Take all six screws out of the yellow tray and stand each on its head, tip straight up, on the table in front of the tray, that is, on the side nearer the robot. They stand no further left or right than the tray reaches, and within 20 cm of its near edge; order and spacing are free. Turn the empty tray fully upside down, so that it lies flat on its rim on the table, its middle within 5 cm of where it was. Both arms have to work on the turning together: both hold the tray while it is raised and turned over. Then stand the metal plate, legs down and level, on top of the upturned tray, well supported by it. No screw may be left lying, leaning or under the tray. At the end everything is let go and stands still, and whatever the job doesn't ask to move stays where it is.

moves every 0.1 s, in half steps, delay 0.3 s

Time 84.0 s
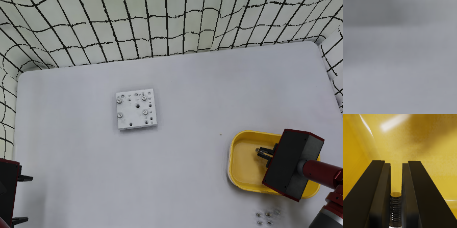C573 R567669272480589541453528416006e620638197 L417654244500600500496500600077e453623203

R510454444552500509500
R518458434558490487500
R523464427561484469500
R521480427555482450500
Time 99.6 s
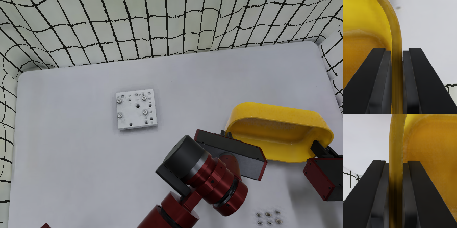C573 R596655277495561579400494499006e614646166 L538658282521584550405506531006e468605207

R492506505535498492495 L498492512504502506500
R492506504528498493495 L498494510
R494504504524500494495 L499494508503500503500
R495504502512500496495 L500494504
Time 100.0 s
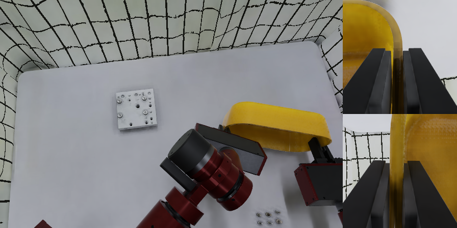C573 R594654279498527596400500498006e619647150 L536657286516583553405499531006e469600209

R498504499 L502496501
L503496499
L503498499
hold
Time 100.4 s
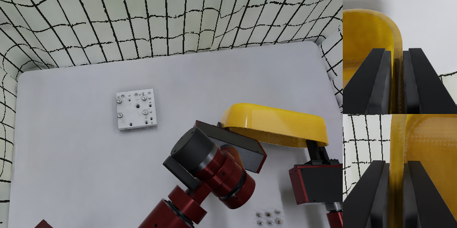C573 R594654280498517598400501498006e620647148 L535656287515583554405497532006e470599209

hold
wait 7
R497504503500498496508 L503502503499500497490
R495508507 L502504507
R495512509497500497500 L499508508510498497494
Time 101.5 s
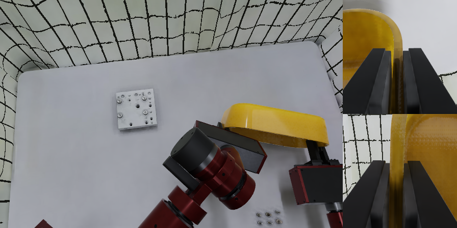C573 R594654280498517598400501498006e620647148 L535656287515583554405497532006e470599209

R495514509 L498510510520498497494
R493520512493500495500 L497518514530498494494
R492524516492500493500 L496522516535498492494
R489526517491502495500 L495528513540498491494
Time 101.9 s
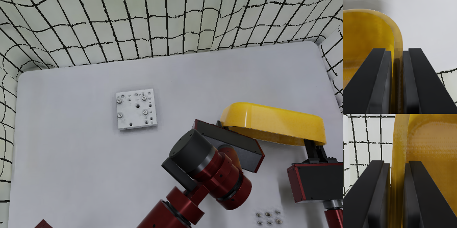C573 R593657281499519598400503498007e620647150 L535658289516579560405495532006e467603208

R491530518489504494500 L494530515541500492494
R491530518490504492500 L495532513540500491494
R492530516492504493500 L496532511539500493494
R493528514493504495500 L498532506532500495494
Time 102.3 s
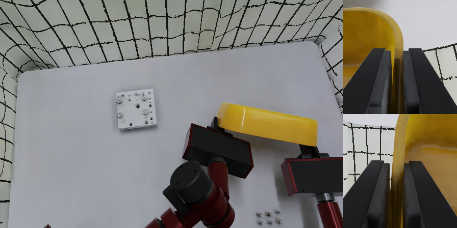C573 R592662284501525597400508499007e617647153 L534662293519559579405491529006e462614204

R493526512494504498500 L501530503525502496494
R495522507 L504524501512502496495
R497518501 L505520498
R497508501 L505508498
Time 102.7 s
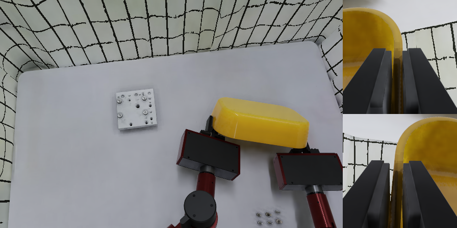C573 R591669288506531595401512503007e614647158 L532668296521532592404487526005e463620199

R496504500 L505502498e510490502
R497498497500500500514 L504500495501500498514e504496501
R496498494500500500507 L505496493
R498496489498500499500 L500496487497498501500
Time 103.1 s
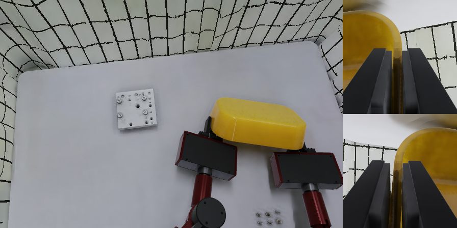C573 R591671288507531595401513503007e614647159 L532671296521531593404487526005e466619197

R497494484496502499500 L495496483495496502494
R496496475489504500500 L493498474490496503494
R495498468485506501500 L491502467485496505500
R492500463482506502500 L492506463481494506500
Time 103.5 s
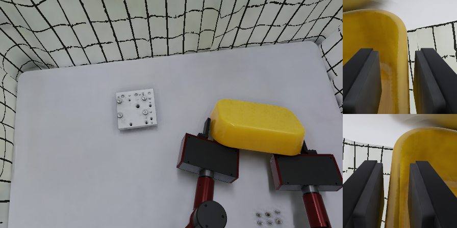C573 R591671286508533594401514503014e612646157 L532670294520533592404487525015e464620197

R492502463478502502500 L492506463481494506500
R494512464476494508500 L494514464477496500500
R494520466474488512500e511502493 L495522466472498496500
R497526467472484511500e530512505 L495528468470498493500
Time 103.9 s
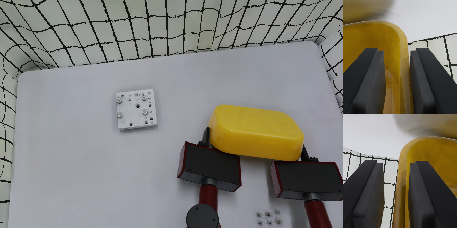C573 R590671279511544589401516504014e607644153 L531670287515544589404485524014e461623197

R498526470472478511500 L495532468469498493500
R498524470472480511500 L493530467470500493500
R500520472475484510500 L491524471472498494500
R500512477481490506500 L488516474477498498500
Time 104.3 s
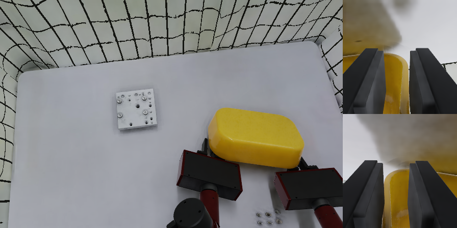C573 R589676271498562578401508491014e608644152 L530676279515561578403493525013e458625197

R499504478485498501500 L487506478483500500500
R501500481487500500500 L485502482489500502500
R501496481489500500500e505502508 L485500484490500503500
R512498485e515504501 L483500489493500502500
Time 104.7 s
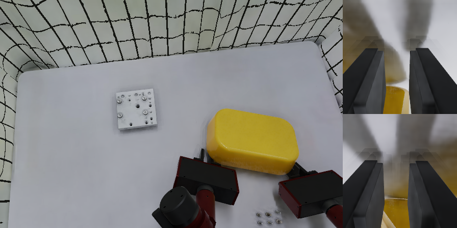C573 R589680265487575565402501480014e611646155 L528680273517575565403500525013e456625198

R522498491 L478500496
R529500490 L477500498
R529500490 L475502497
R522500491 L482502497
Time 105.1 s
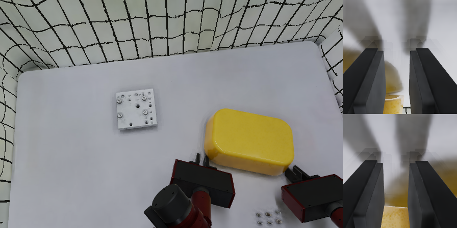C573 R591680261487579560402500480014e612646156 L524680270516579560403500525013e452626198

R515500495 L488502498
R507502498 L494500498
hold
hold
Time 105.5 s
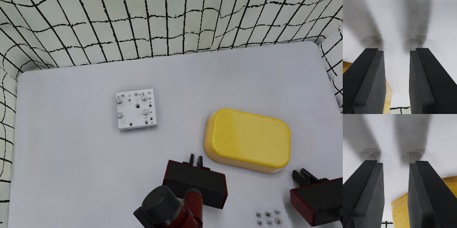C573 R595680259487579560402500480014e614647154 L521680269515579560403500525013e449628198

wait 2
R503496497 L496494499
R507490492 L492486497
R519480488 L468472501497498501500
R530472483 L447462506493498502500
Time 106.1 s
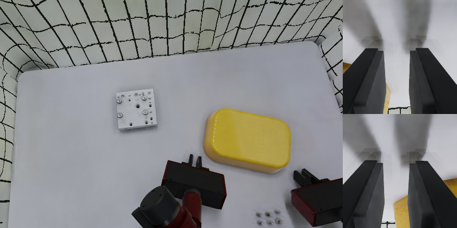C573 R596680259487579560402500480014e615647153 L520680269515579560403500525013e447628199

R542464484 L417458527490494503509
R552460485 L397458543488490504509
R551460489 L397456564489482502516
R548462490 L404454580491474501513
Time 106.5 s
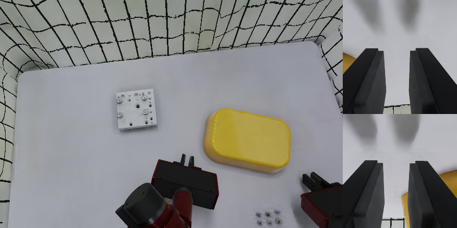C573 R602674256487579560402499480014e617647153 L509673270513582555403500523019e441626202

R536472494 L420456583495468502521
R522482498e495500509 L431456583497466501517e506444543
R511492500e488498504 L454466560499478497500e501456532
R500496500 L468476539500488500500
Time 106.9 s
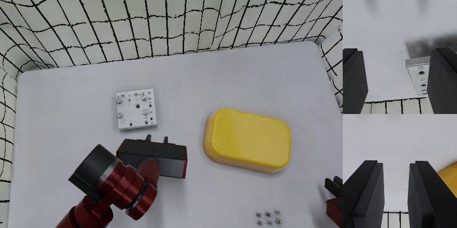C573 R611668253487579560402499480014e620648154 L491665283504586551400500509041e435620209

L483490517500494500500
L497494503
hold
hold
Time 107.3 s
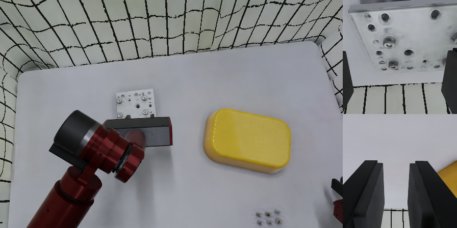C573 R613666253487579560402500480014e619648155 L482659294497587550400500494052e436613214

hold
L503508510510500502493
L505516517521500501493
L507534528537500503485
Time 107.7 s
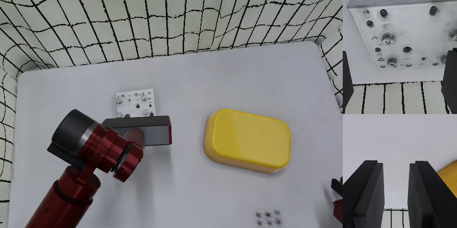C573 R613666253487579560402500480014e619648155 L482659294497587550400500494052e435613214

L507546539554500505486
L508550531544500503486
L507548522531502503490
L504532512516502502494
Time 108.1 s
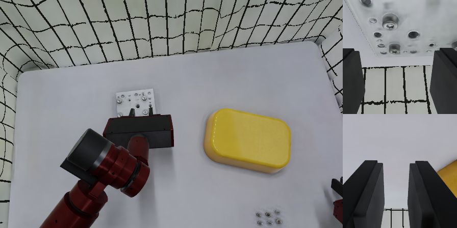C573 R613666253487579560402500480014e619648155 L483663300495572569400500493037e434619210

L501522503
L501510503
L502506501
L500504500
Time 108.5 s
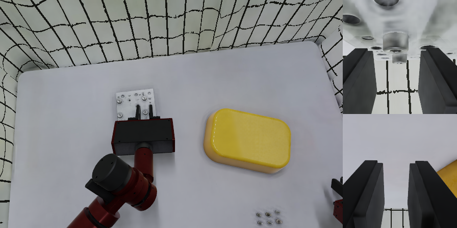C573 R613666253487579560402500480014e619648155 L484671305495557582400500494024e435625204

hold
L499500502500498500476
L500500500500498500476
L500500500500500500487
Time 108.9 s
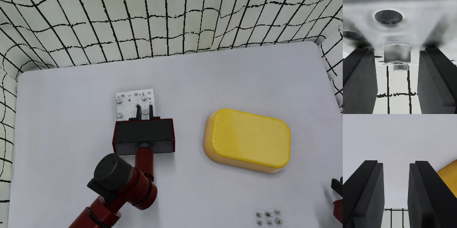C573 R613666253487579560402500480014e619648155 L484672305495557582400500494023e436625204

L500500500500500500487
L500500500500500500487
hold
L500492500
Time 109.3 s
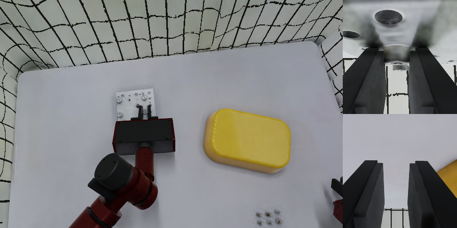C573 R613666253487579560402500480014e619648155 L484672305495557582400500493013e436625204

L500482500
L514458497500504500490
L529442491500506500490
L554430486503512499490
L573426480503516499490
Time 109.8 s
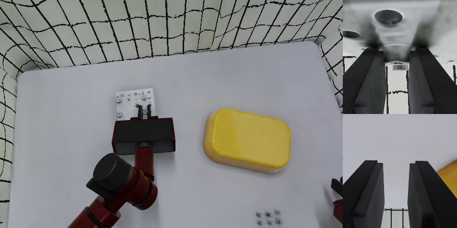C573 R613666253487579560402500480014e619648155 L485668304495558581400500494013e436624205

L584434476502518501490
L593442473500520500490
L604462468501522498490
L613478465501524498490
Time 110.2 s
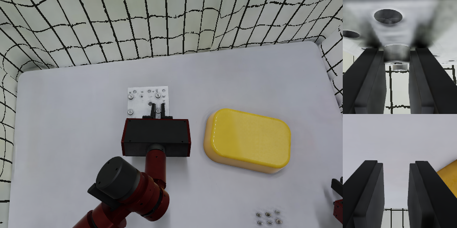C573 R613666253487579560402500480014e619648155 L496656301502558582400499503013e438622207

L616492462500526500490e548480503
L618496463500526500490e549476501
L618496463500526500490
L619496461501526498490
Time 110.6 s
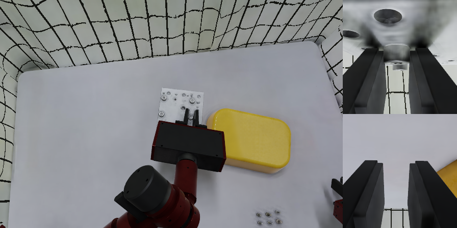C573 R613666253487579560402500480014e619648155 L518650294516558580402500520013e447618208

L616498462501524498490
L614500463500524500490
L595504467500520500490
L576510473500516500490
